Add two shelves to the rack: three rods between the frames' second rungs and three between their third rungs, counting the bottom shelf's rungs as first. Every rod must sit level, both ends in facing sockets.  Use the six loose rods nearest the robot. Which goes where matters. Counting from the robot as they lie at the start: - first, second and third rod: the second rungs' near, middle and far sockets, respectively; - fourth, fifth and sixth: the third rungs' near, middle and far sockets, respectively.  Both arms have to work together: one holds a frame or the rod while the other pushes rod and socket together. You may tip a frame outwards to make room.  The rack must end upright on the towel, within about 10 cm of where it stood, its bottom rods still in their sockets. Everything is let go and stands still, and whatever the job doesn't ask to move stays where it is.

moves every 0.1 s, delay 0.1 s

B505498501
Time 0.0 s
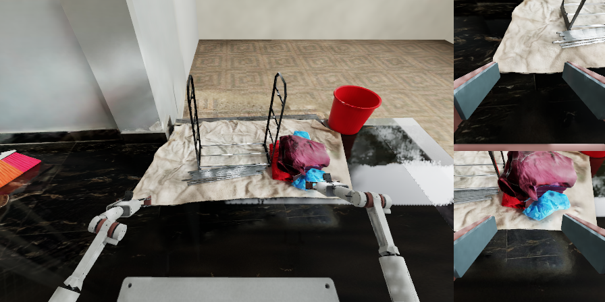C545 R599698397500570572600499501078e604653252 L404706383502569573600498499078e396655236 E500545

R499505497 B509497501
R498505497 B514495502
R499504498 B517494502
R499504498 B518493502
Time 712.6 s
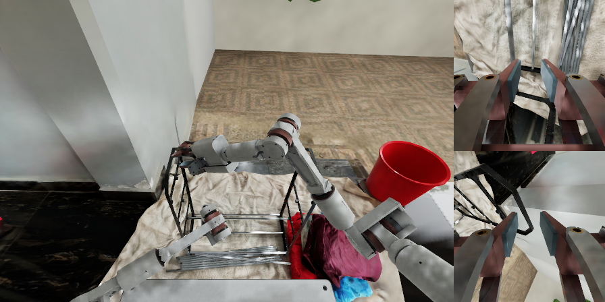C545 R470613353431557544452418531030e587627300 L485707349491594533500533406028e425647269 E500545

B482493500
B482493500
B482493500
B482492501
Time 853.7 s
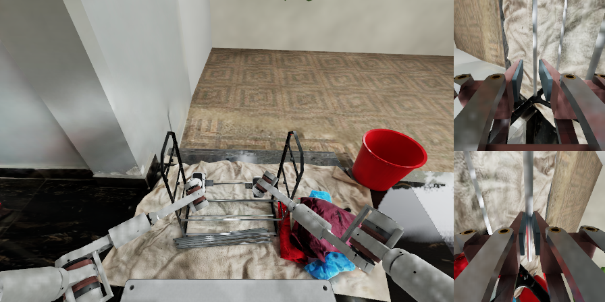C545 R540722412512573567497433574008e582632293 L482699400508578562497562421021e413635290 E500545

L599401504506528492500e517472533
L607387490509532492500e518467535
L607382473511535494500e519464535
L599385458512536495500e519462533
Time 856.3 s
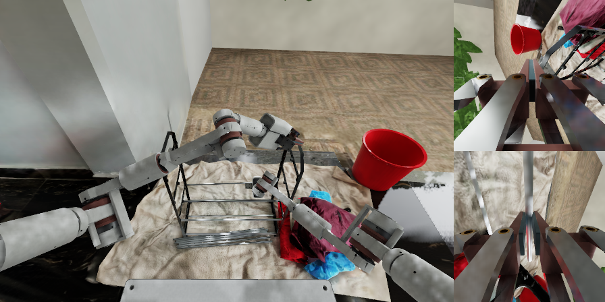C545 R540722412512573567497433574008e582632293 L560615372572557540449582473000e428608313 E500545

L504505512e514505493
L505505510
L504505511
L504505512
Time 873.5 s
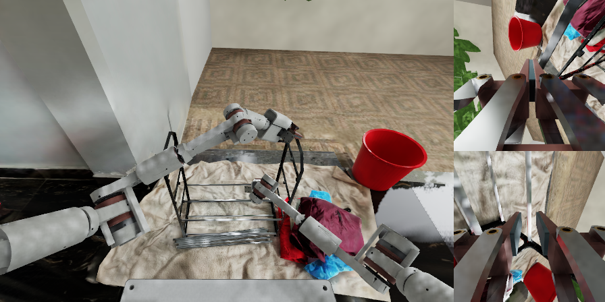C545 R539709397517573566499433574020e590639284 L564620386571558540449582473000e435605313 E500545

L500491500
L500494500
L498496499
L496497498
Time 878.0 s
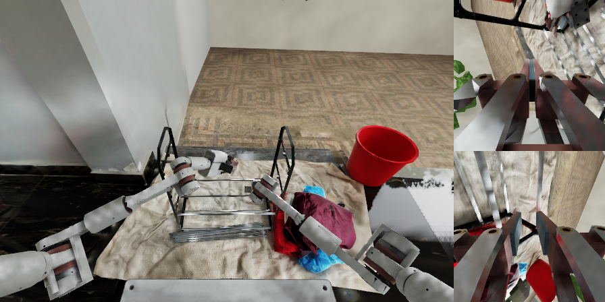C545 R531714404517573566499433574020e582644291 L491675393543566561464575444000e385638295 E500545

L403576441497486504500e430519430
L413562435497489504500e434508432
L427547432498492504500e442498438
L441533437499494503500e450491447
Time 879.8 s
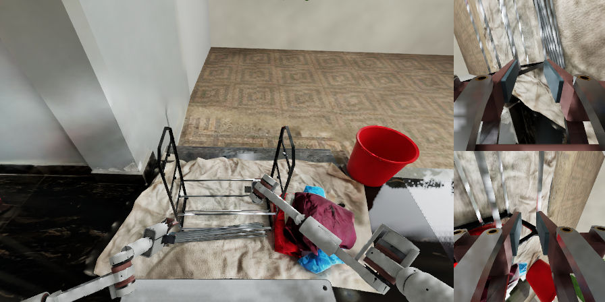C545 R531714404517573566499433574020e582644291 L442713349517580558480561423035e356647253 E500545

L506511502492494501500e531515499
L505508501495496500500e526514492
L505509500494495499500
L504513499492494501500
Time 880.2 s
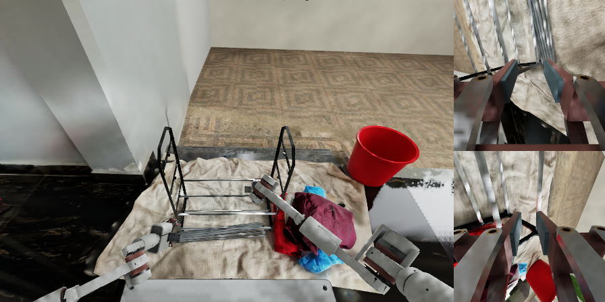C545 R531714404517573566499433574020e582644291 L443717349512585551485552416035e366651254 E500545

L506511503492494501500e529509507
L505508502495496501500e524508501
L504508501495495500500
L504512500492494501500
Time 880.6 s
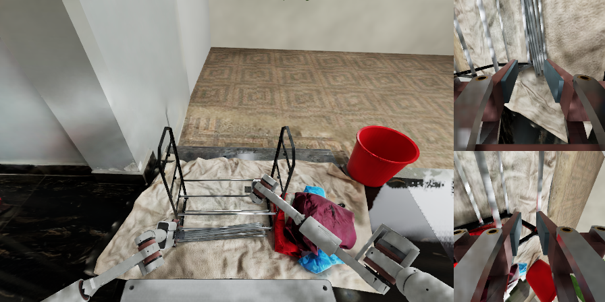C545 R531714404517573566499433574020e582644291 L445721350507590543491543410035e375654257 E500545

L506512502491494501500
L505507502495496500500
L504508502495496501500e518503505
L503512501493495501500e522502509
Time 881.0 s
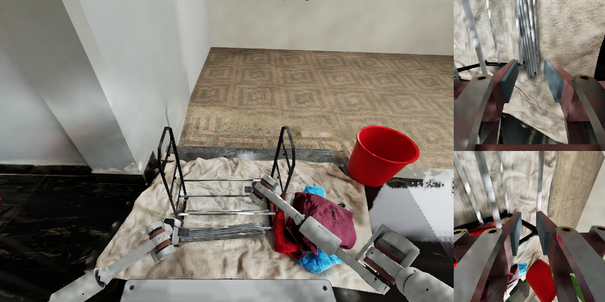C545 R531714404517573566499433574020e582644291 L446726350502594533498533406035e382655261 E500545

L506512501493494500500
L504510501495495501500
L504510503496497501500
L504512503496498500500
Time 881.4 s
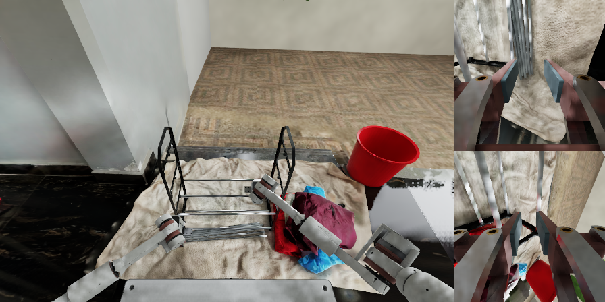C545 R531714404517573566499433574020e582644291 L448731350500597526503526403035e389655265 E500545

L504512503496498500500
L503513503496498501500
L503510503497498500500
L503510503498499500500
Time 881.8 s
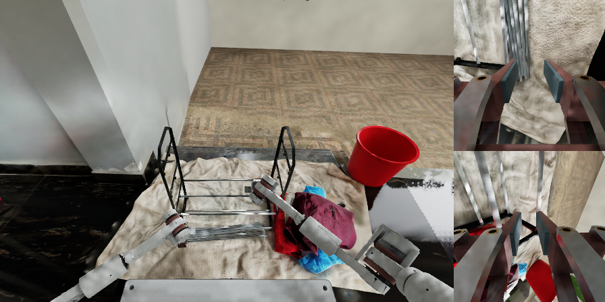C545 R531714404517573566499433574020e582644291 L449736351498598520506520402035e394654269 E500545

L503513504498500500500
L504513504498500500500
L503512504
L503511503498500500500
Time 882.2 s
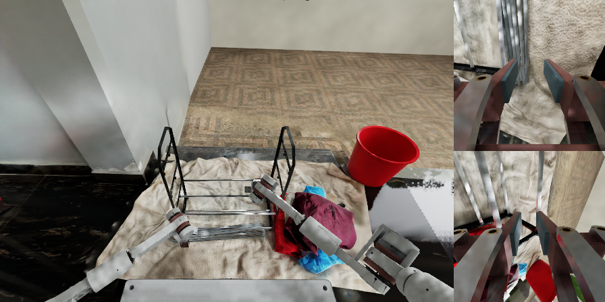C545 R531714404517573566499433574020e582644291 L451741353498598518507518402035e396654271 E500545

L502510502
L502507503
L501507502499499500500
L501507502
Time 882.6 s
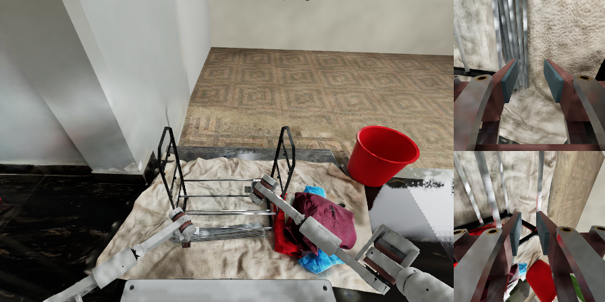C545 R531714404517573566499433574020e582644291 L451745354498599516508516402035e399653273 E500545

L502507502
L502506502499500500500
L501506502
L501505502
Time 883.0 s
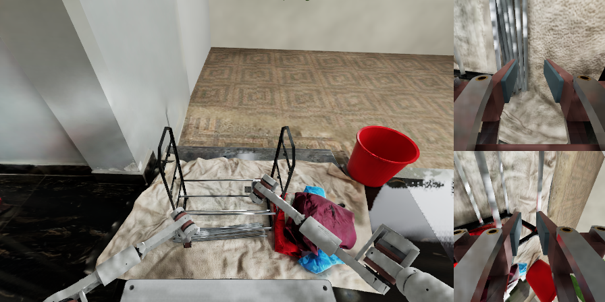C545 R531714404517573566499433574020e582644291 L452748355498599515508515401035e400652274 E500545

L501504501
L501504501499501500500
L501504501
L501503502
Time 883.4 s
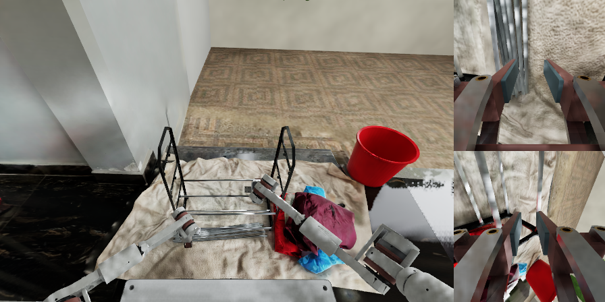C545 R531714404517573566499433574020e582644291 L452750355498599514507514401035e401652276 E500545

L501504501
L501504501
L501504501499500500500
L501503501
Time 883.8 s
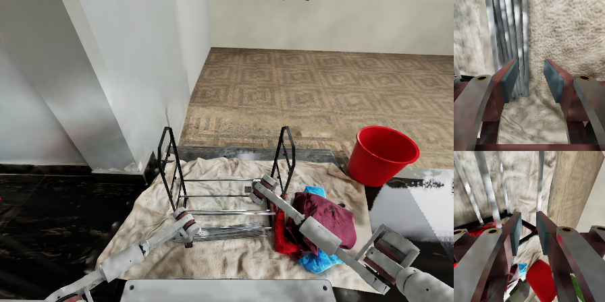C545 R531714404517573566499433574020e582644291 L453751355498599513507513401035e402652276 E500545

L500503501
L501504501
L501504501
L501503501
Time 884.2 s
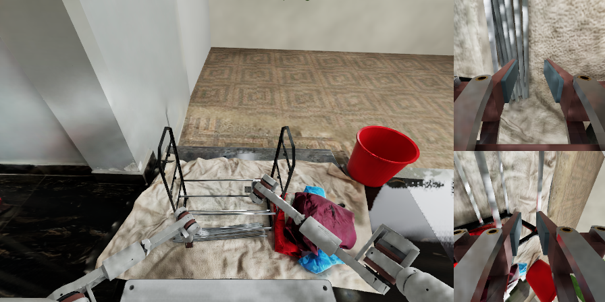C545 R531714404517573566499433574020e582644291 L453753356498599513507513401035e403651277 E500545

hold
hold
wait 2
R496497502500499500500e500499501
R483489505499496502500e499496506
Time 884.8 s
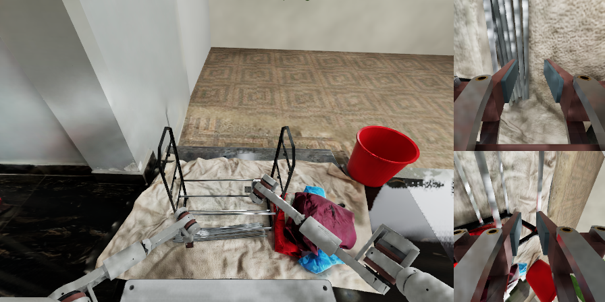C545 R531714404517573566498433574020e582643293 L453753356498599513507513401035e403651278 E500545

R467476509499491504500e497491513
R451462513499487505500e495487518
R437450513499483507500e492482523
R426437511500480508500e491478527
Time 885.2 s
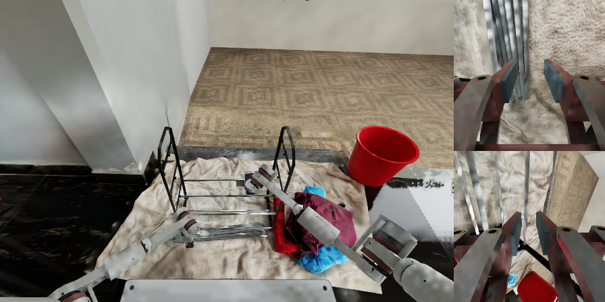C545 R511700407498576566489435575020e580638299 L453753356498599513507513401035e403651278 E500545

R421426506501477508500e490474529
R417417499503474507500e489472529
R418411491505472507500e489470528
R421409481506472507500e490470526
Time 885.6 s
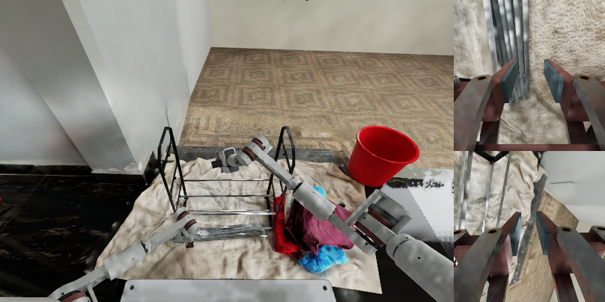C545 R476666406465572560468430564020e576627310 L453753356498599513507513401035e403651278 E500545

R428411475507473507500e490469524
R437416469508474506500e491471521
R449426467508477505500e492474517
R460439469507481504500e493478514
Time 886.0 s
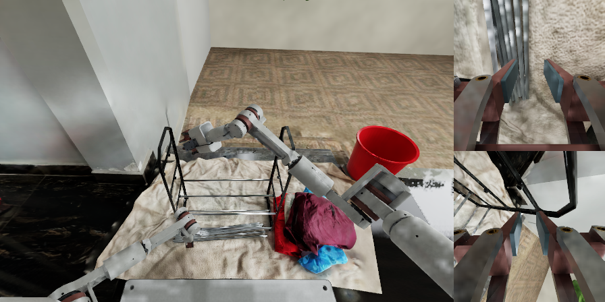C545 R449632393438562548454421541020e572616319 L453753356498599513507513401035e403651278 E500545

R472455475505486503500e494483510
R484473485503492501500e496490506
R494490495502497500500e498496502
R498498499
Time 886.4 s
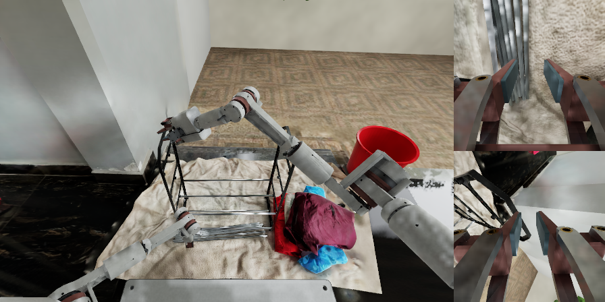C545 R441619387430557543451418530020e571610322 L453753356498599513507513401035e403651278 E500545

hold
hold
hold
R500500500500500500481 L502505499497500500489
R500500500500500500481 L505511499496499500489
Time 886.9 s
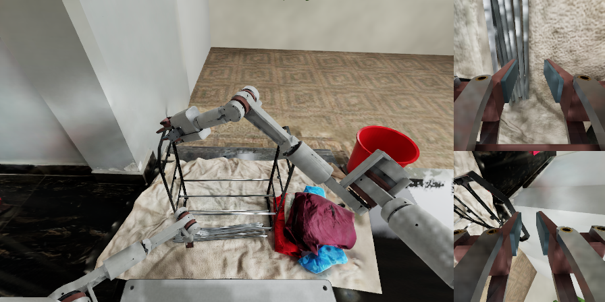C545 R441618386430557543451418530011e570611321 L453754355498599511507511401032e404651279 E500545

R500500500500500500490e490512489 L507512501497499499492
Re486515487 L506512499496500499500
R498501498 L504508500497500500500
L503507501
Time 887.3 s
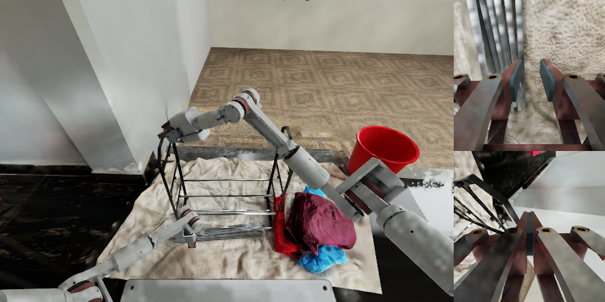C545 R440618386430557542451418529000e567614319 L456759355499600506508506401025e408648283 E500545

L502510500
Re486513487 L500510500e500495510
Re485514486 L500508500e499495510
R499500498 L499504495
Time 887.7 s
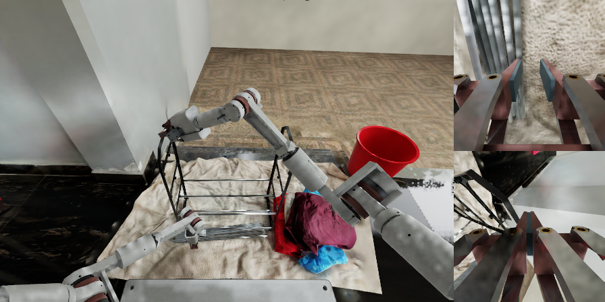C545 R440618386430557543451418529000e565615317 L457762356500600507507507400025e410648284 E500545

L500502488
L501501489
Re490508490 L500501490
Re490508490 L500500489
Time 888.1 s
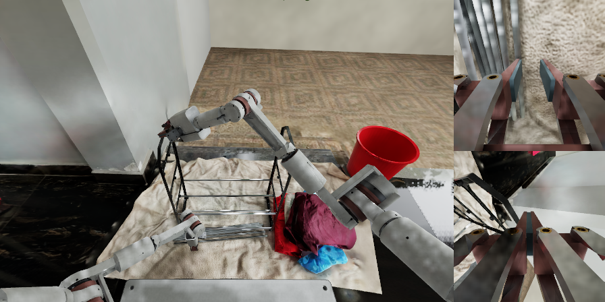C545 R441618387430557543451418529000e564616316 L458762353500600507507507401025e408649283 E500545

L500500490
L498497495499500500506e493500501
L497494499499500500506e492499504
L496494501500500500505
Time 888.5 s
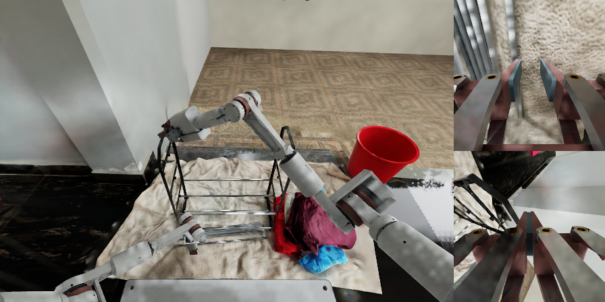C545 R441618386430557543451418529000e562618314 L456762349499600505508505400029e406650281 E500545

L498494502
Re494505494 L497495501
Re493505494 L497497502
L497499503500499500500
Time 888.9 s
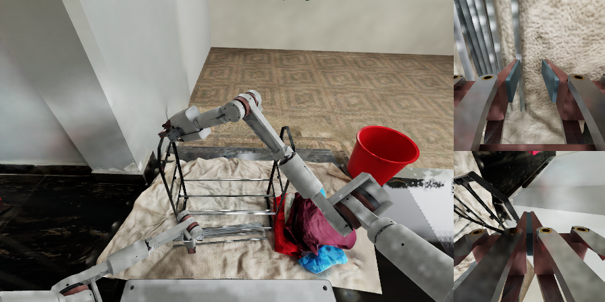C545 R441618386430557543451418529000e561619313 L455759350499600506508506400030e404649281 E500545

L497499504
L497500504
L498500503
L498499503500499500500
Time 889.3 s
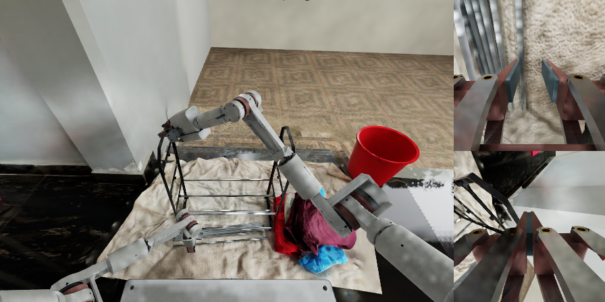C545 R441618386430557543451418529000e560619313 L455759351499600506509506401030e403649282 E500545

L498499503
L497499503
L497500503
L497500504
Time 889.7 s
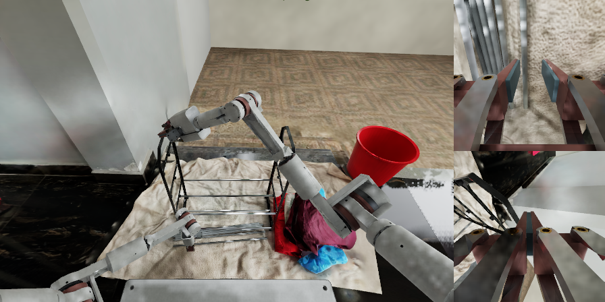C545 R441618386430557543451418529000e560619313 L454759352499600506509506401030e403649283 E500545

Re496503496 L497500503500499500500
Re496503496 L498499503
L498499503
L498500502
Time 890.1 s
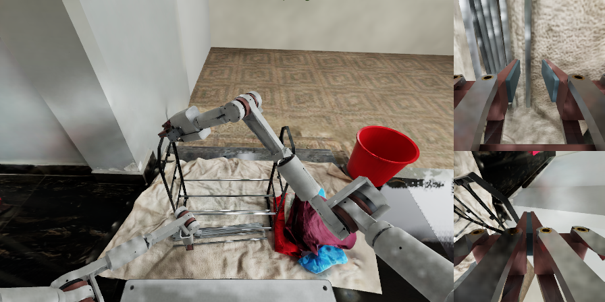C545 R441618386430557543451418529000e559620312 L453759354499600506510506401030e403648283 E500545

hold
hold
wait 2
L500502501499500500495
L499504501499500500495
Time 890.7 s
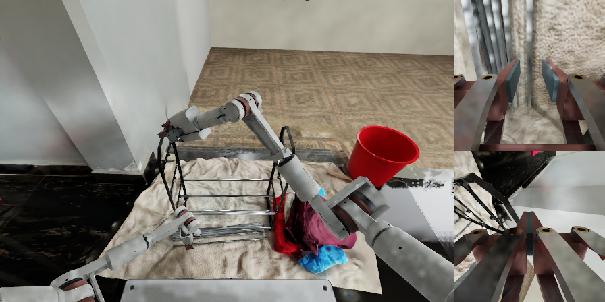C545 R441618386430557543451418529000e559620312 L452759354499600505510505401029e403648284 E500545

L498503502
L499503501
L499504501499501500500
L499504501
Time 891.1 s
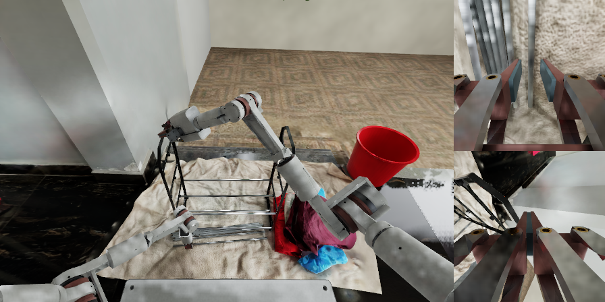C545 R441618386430557543451418529000e559620312 L451761354499600504510504401026e404648285 E500545

L499502501
L499502500
L500503500
L500504500
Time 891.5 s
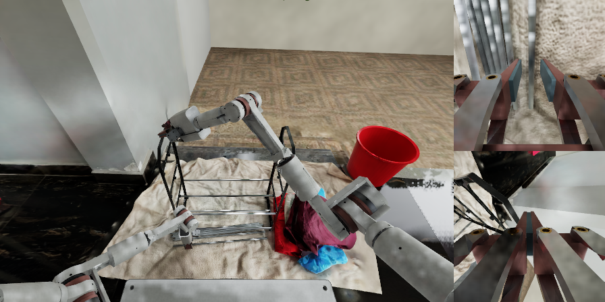C545 R441618386430557543451418529000e559620312 L451762355499600504510504401026e404647286 E500545

L500503500
L500503500500500500475
L500504500500500500475
L500503500500500500487
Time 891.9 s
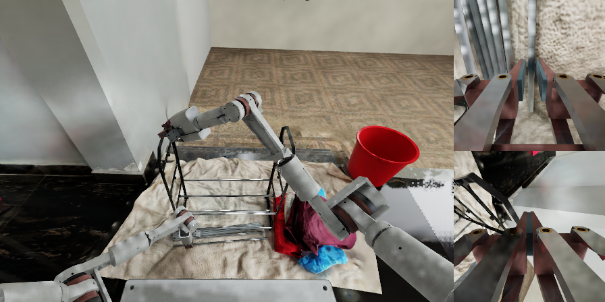C545 R441618386430557543451418529000e559620312 L451763355499600504509504400008e405647286 E500545

L500501500500500500493
L500501500500500500493
L500501500500500500493
L500500499
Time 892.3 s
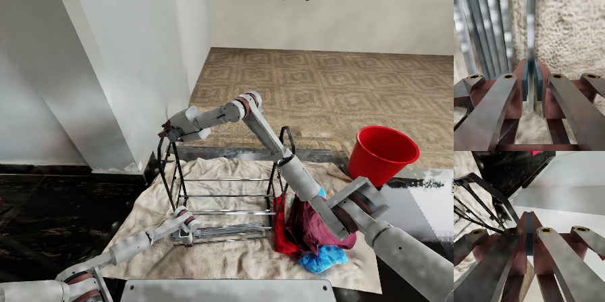C545 R441618386430557543451418529000e559620312 L451763355499600504509504400008e405647287 E500545

hold
Le498498504
L500494500
L499488500e497502497
L500488500
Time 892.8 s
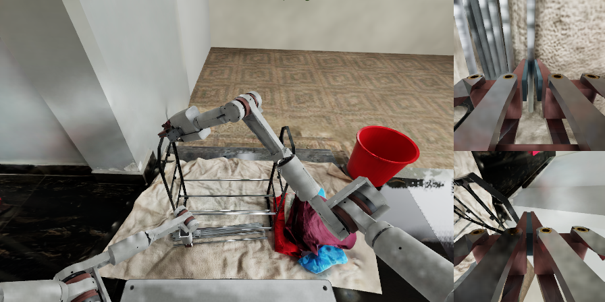C545 R441618386430557543451418529000e559620312 L451761355499600504509504401008e404647286 E500545

L501488499
L500486498
L500486498
L500486498
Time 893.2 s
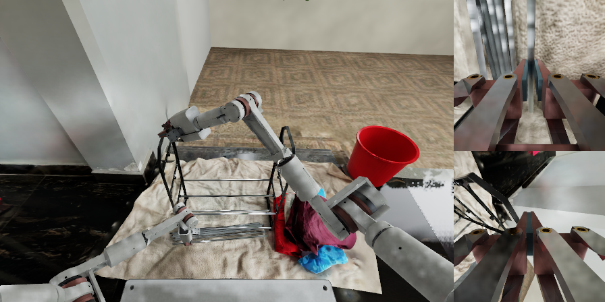C545 R441618386430557543451418529000e559620312 L451756354500600504509504400008e402648284 E500545

L501487498
L501494499
hold
hold
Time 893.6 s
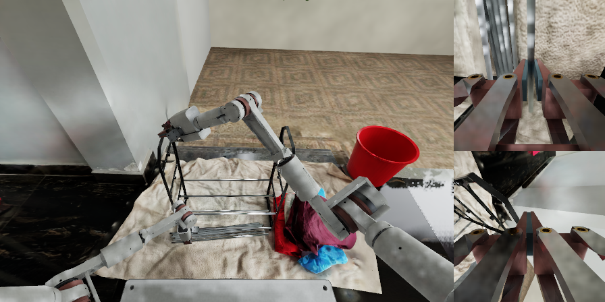C545 R441618386430557543451418529000e559620312 L451752354500600504509504400008e400648284 E500545

hold
R498505503
R496508506
R495509507
R495508506
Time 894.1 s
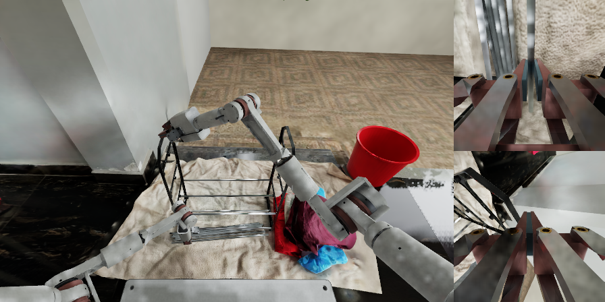C545 R440621389430557543451418529000e558620312 L451753354499600504509504400008e400648284 E500545

R496508505
R497506504
R498506503
R498506502
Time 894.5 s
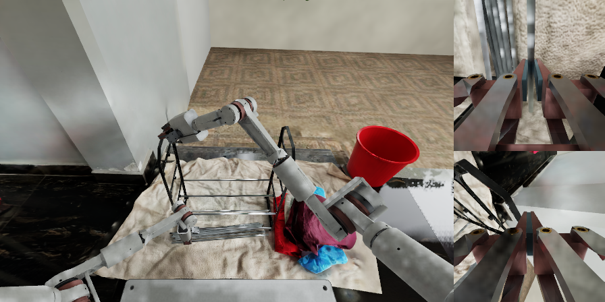C545 R438623390430557543451418529000e558620311 L451753354499600504509504400008e400648284 E500545

R498506502
R499505502
R499505502
R499505502
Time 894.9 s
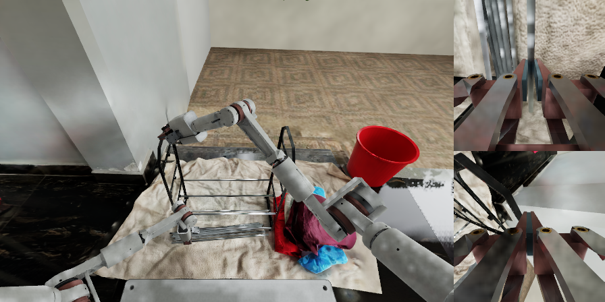C545 R438625391430557543451418529000e557620311 L451753354499600504509504400008e400648284 E500545

R499504501
R500503500
R500503500
R501504500
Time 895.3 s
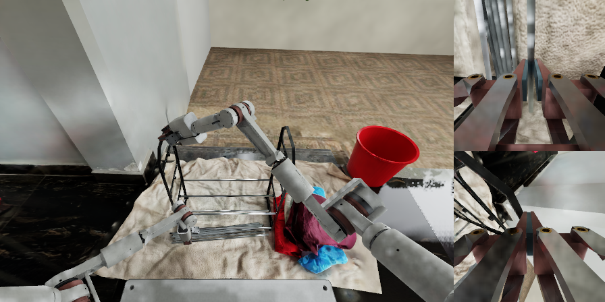C545 R437627392430557543451418529000e557620311 L451753354499600504509504400008e400648284 E500545

R501504499
R500504499
R501503500
R501503499
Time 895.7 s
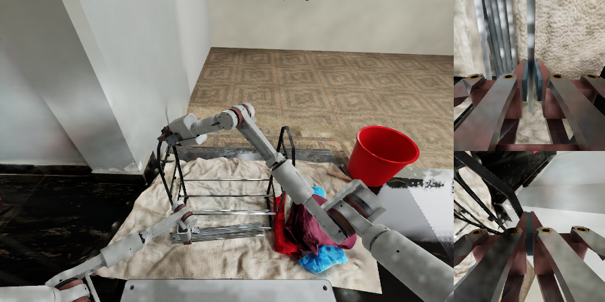C545 R437627391429556543452417529000e557621310 L451753354499600504509504400008e400648284 E500545

R501505499
R502506499
R502506499
R502506499
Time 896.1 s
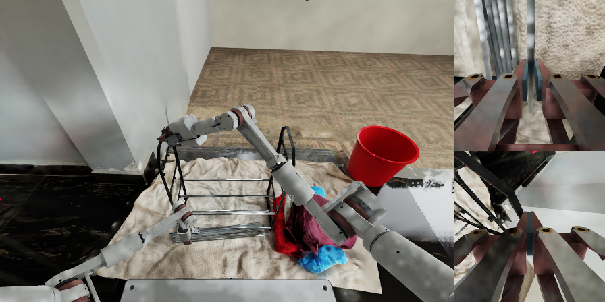C545 R437627391429555543453417529000e558622310 L451753354499600504509504400008e400648284 E500545

R502505499
R501504499
R501504499
R501504499
R501504499
R501504500
R501504500
R501504499
R501504499
R501504500
R501504499
R501504499
R501504499
R501504499 L502494502e501500501
R501504499 L508478506502502501493e499500501
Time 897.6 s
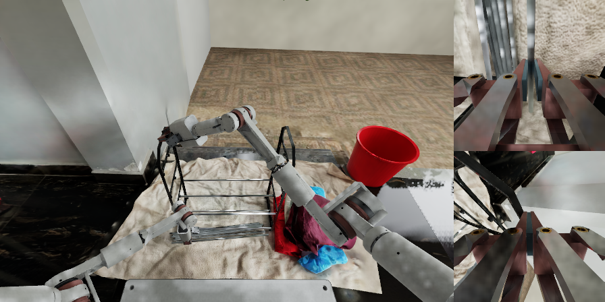C545 R437627391429555543453416528000e558622309 L451752354499600504509504400008e400648284 E500545

R501504500 L515458509506503501493e497500499
R501504500 L520442510508504500493e495501498
R501504499 L520431507509504500493e495501498
R501504499 L517426502510503500493e494501497
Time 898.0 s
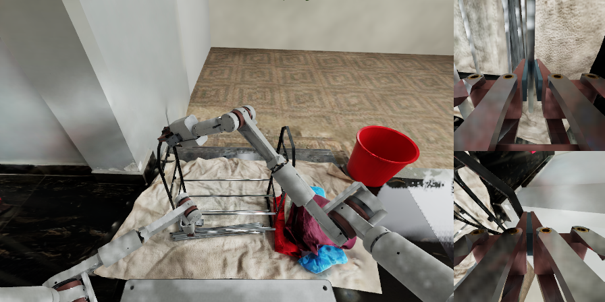C545 R437627391429555543453416528000e558622309 L458728358498599514504514401008e398648283 E500545

R501504499 L513427497510503499493e494501497
R501504499 L508435494509502499493e494501498
R501504500 L504450492507500499493e496501498
R501504500 L502470494504500499493e498501499
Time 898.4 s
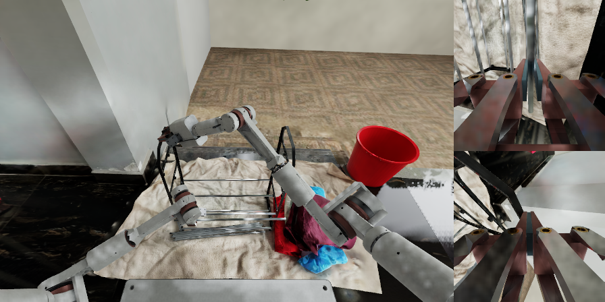C545 R437627391429555543453416528000e558622309 L462701355500596527502527404008e397649283 E500545

R501504499 L501489498e499500500
R501504499 L501498500
R501504499
R501504499
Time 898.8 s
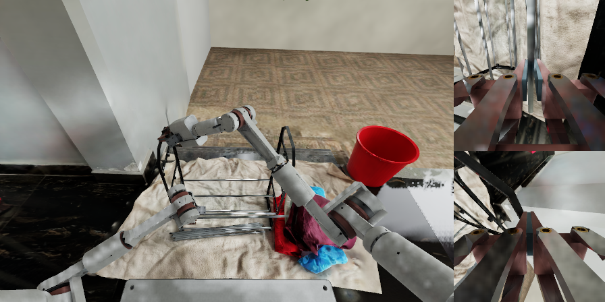C545 R437627391429555543453416528000e558622309 L462698355500596528502528404008e396649283 E500545

R501504500
R501504500
R501504499
R501504499
R501504499
R501504499
R501504500
R501504500
R501504499
R501504499
R501504499 L500497505501501500493
R501504499 L501494510503502499493
R501504499 L501492513504502500493
R501504500 L501492513504502500493e509503496
R502504500 L501495509e511505492
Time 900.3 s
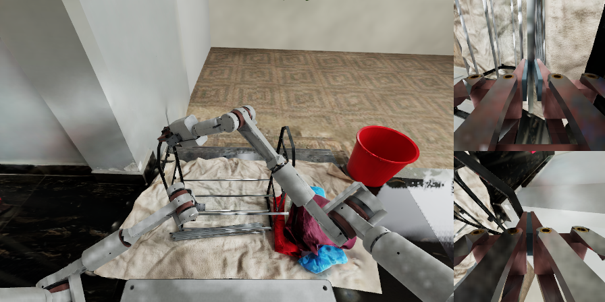C545 R437627391429555543453416528000e558622309 L462695360501594533499533406008e396648283 E500545

R501504499 L502496506502500499493
R501504499 L502493510503501500493
R501504499 L501493512504502500493
R501504499 L501492513504502500493e505501499
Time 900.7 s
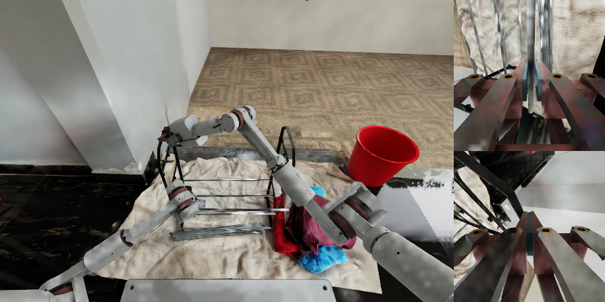C545 R437627391429555544453416528000e558622309 L463693363502593536499537407008e398649282 E500545

R501504499 L500495508e508502496
R501504500 L502495508502501500493
R501504500 L501494511503502500493
R501504499 L501493512504502500493
